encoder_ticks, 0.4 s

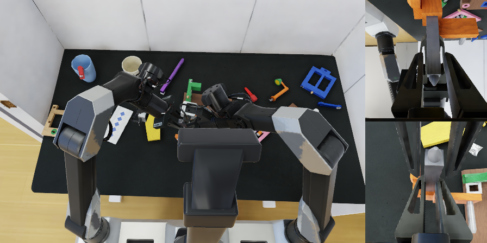R joints 46 112 -73 7 14 -29, 294 37 157, 13 67 -73, 98 -22 -3, 14. L joints -27 113 -87 43 -41 -108, 300 57 179, -18 -70 -69, 97 -22 -3, 27. Camera -30 40 968, 39 1 -92, 1 -100 -1
2577,3327,1213,2131,2212,1719,14,1740,3336,1055,2532,1587,817,27

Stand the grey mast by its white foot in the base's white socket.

2577,3325,1213,2131,2212,1719,0,1754,3332,1037,2568,1582,835,27
